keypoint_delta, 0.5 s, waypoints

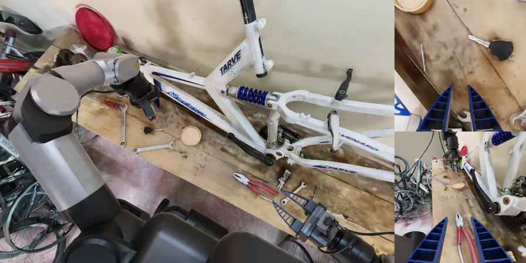R 263 655 -13, -70 30 64, 67 0 74, 41. L -183 766 356, 19 98 -6, -87 15 -46, 26. Camera 809, 0 95 31, 100 0 0

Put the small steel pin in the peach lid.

R501500500503500504496500497 L626494407451485614444484608
